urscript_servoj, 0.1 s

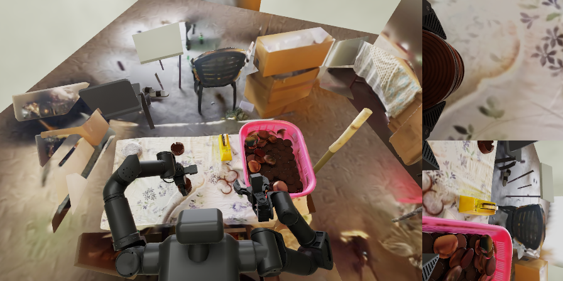R joints 7 -47 -26 -157 -125 60 -77, 375 -234 281, 82 11 -57, 15 -99 2, 108. L joints 70 158 42 -92 75 36 -24, 455 99 9, 2 -14 -99, -99 -10 -1, 85. Camera -130 -41 1348, 57 -2 -82, -4 -100 -1
servoj([0.1223, -0.8244, -0.4619, -2.7382, -2.1876, 1.0548, -1.3454]) # right
rq_move(0) # right
servoj([1.2304, 2.7527, 0.7372, -1.6098, 1.3164, 0.6238, -0.4160]) # left
rq_move(53) # left

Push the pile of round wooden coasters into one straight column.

servoj([1.2269, 2.7496, 0.7391, -1.6124, 1.3187, 0.6227, -0.4244]) # left
rq_move(65) # left
